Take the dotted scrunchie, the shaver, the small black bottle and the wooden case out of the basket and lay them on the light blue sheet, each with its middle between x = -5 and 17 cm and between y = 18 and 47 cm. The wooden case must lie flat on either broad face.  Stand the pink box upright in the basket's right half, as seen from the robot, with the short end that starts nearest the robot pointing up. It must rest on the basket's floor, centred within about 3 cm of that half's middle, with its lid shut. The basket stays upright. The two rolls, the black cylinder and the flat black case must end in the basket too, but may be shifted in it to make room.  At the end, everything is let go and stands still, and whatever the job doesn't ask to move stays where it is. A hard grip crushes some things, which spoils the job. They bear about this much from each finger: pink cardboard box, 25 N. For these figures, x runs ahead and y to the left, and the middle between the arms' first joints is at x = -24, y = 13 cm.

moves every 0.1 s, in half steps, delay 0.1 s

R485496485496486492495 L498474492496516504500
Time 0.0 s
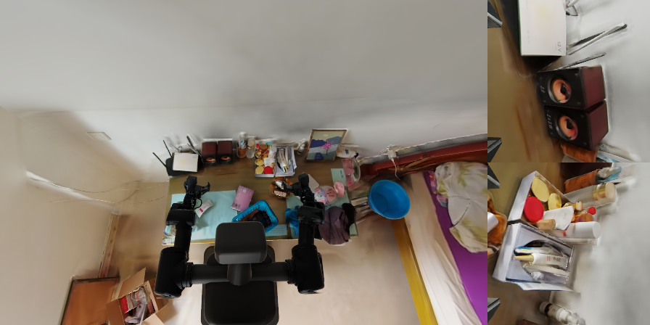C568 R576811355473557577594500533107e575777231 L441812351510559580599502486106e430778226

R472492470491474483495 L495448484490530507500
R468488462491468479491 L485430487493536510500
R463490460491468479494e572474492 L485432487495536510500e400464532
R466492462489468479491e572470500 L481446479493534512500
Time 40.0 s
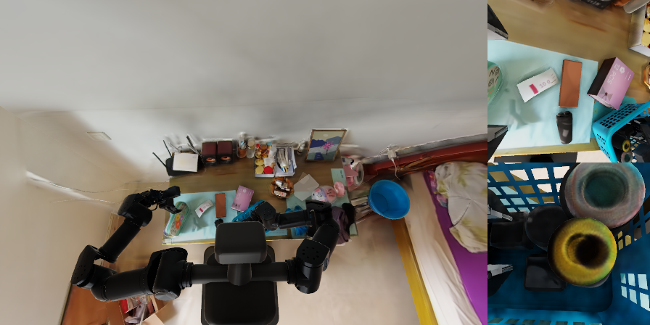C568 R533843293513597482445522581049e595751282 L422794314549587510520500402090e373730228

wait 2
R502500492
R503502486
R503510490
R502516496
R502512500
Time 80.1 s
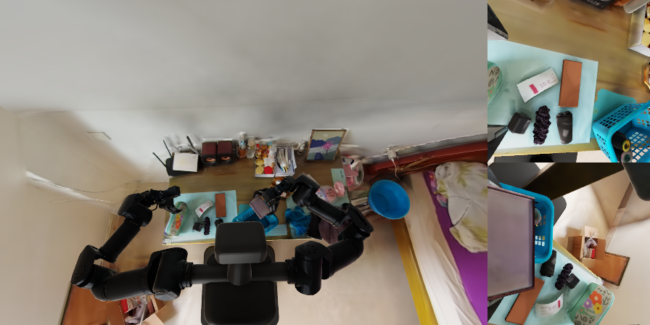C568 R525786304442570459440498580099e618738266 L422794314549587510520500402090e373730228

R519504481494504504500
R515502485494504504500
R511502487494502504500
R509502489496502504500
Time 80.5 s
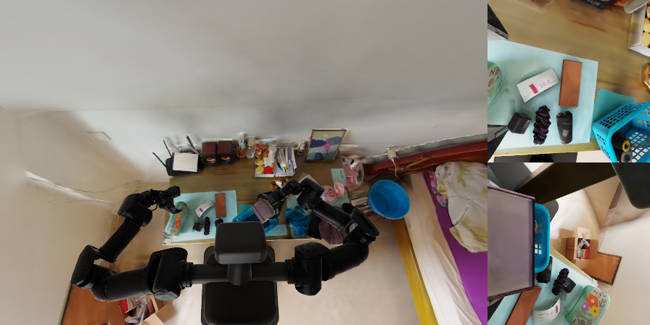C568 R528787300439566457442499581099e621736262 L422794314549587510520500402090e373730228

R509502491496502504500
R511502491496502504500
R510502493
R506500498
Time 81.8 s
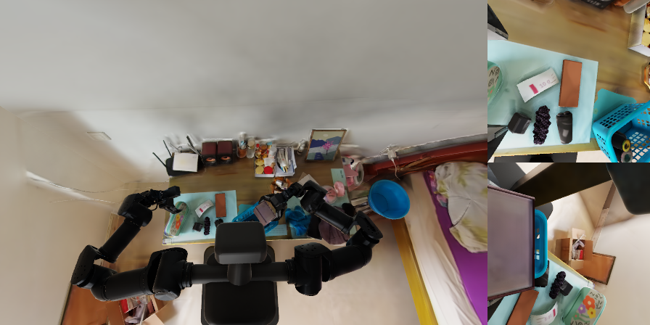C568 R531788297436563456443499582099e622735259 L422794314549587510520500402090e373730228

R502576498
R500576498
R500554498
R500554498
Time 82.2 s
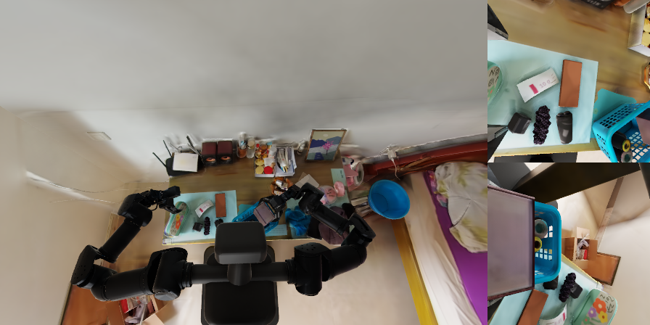C568 R531801298436563456443499582099e619741259 L422794314549587510520500402090e373730228

R500562500
R498558496
R496548496
R498542496
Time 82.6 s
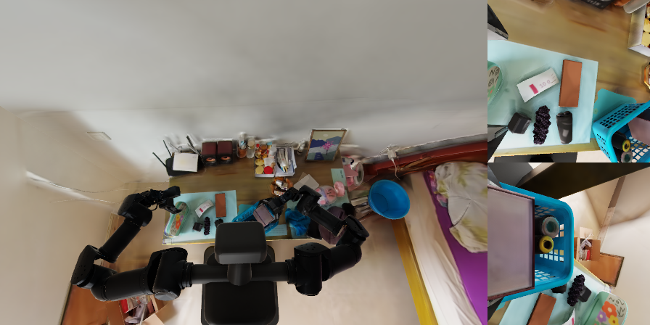C568 R531812298436563456443499582099e616746260 L422794314549587510520500402090e373730228

R498536496
R498530496
R498524498e488518495
R500520498e488516495
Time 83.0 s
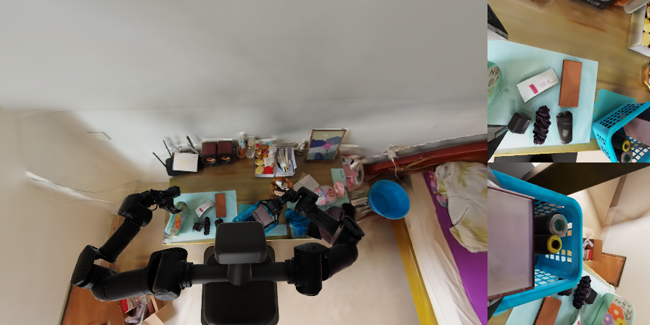C568 R531818297436563456443499582099e613749260 L422794314549587510520500402090e373730228

R498516498
R498516498
R498518498
R498518496
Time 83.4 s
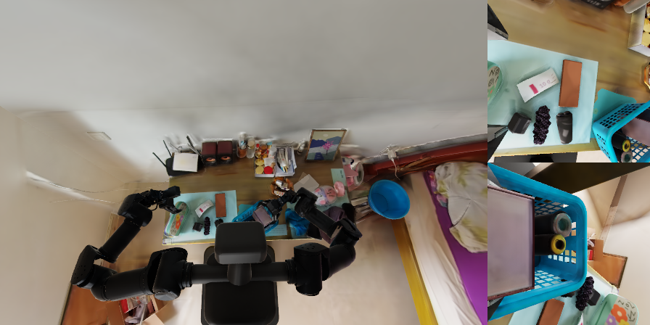C568 R530821297436563456443499582099e611751259 L422794314549587510520500402090e373730228

R498514496
R498506496
R500504498
hold
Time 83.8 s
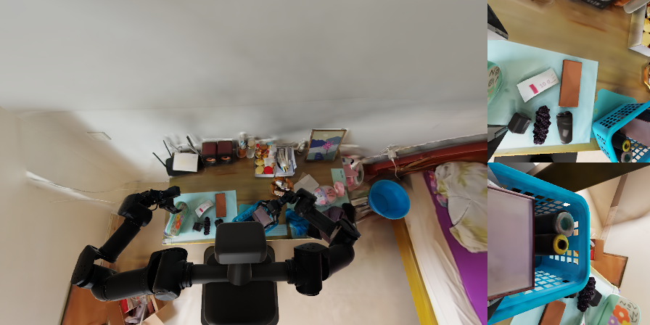C568 R530823297436563456443500582099e611752259 L422794314549587510520500402090e373730228

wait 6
R500500500498502500514
R500500500498502500508
R500500500500500500507
hold
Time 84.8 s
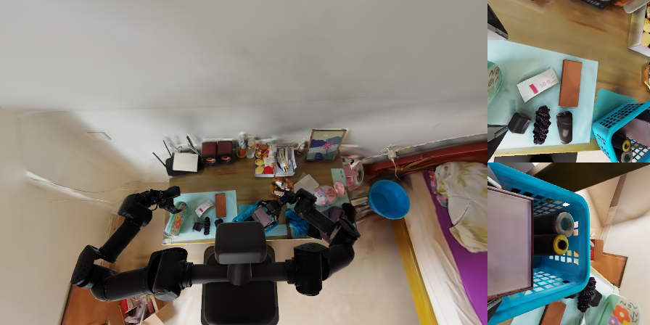C568 R530823297436563456443500582104e611752259 L422794314549587510520500402090e373730228

hold
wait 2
R513482509
R525462516
R534442528506500494500
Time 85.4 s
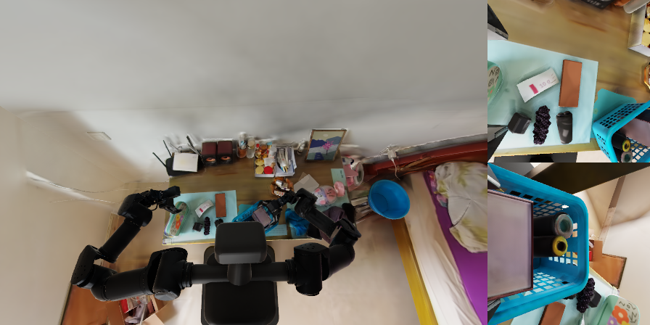C568 R531821297436562455443501582106e612751259 L422794314549587510520500402090e373730228

R536434530509500487500
R534426528517500479500
R532424524522500471500
R527418522526498468500
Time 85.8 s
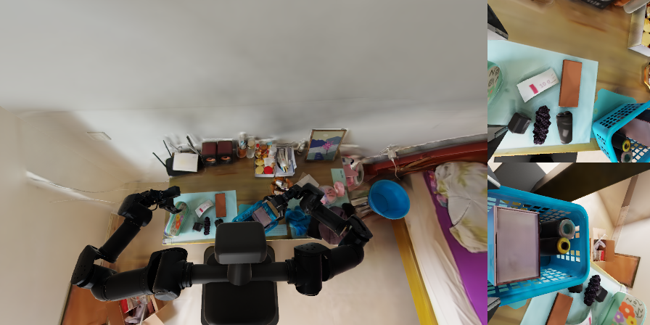C568 R538809302444573460444502583106e618742259 L422794314549587510520500402090e373730228

R527420522526498468500
R515450515515498483500
R502478506506498498500
hold
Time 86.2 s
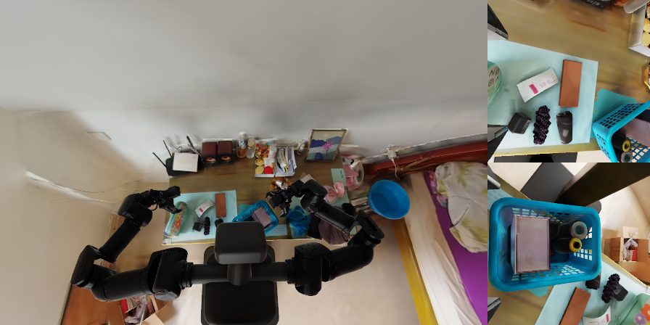C568 R543797305457585470444501583106e623733259 L422794314549587510520500402090e373730228

hold
hold
hold
hold
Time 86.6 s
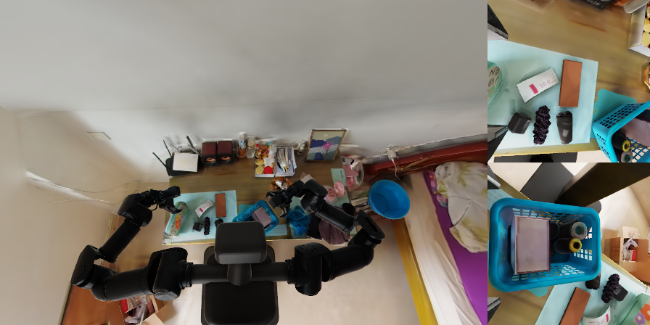C568 R543797305457585470444501583106e623733259 L422794314549587510520500402090e373730228

hold
hold
hold
hold
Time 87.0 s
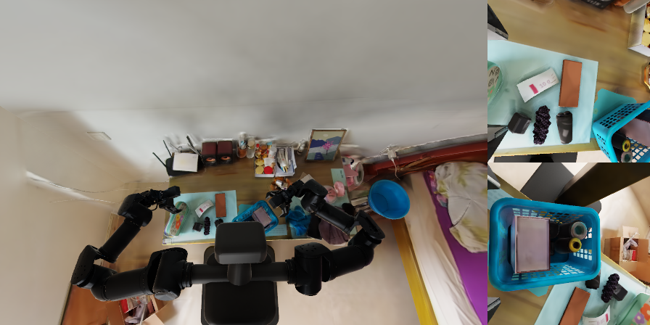C568 R543797305457585470444500583106e623733259 L422794314549587510520500402090e373730228

hold
hold
hold
hold
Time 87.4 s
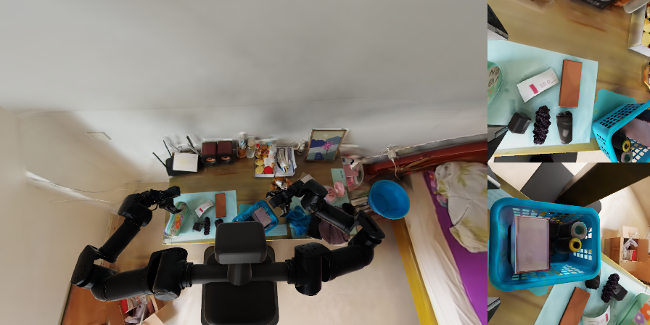C568 R543797305457585470443500583106e623733259 L422794314549587510520500402090e373730228

done
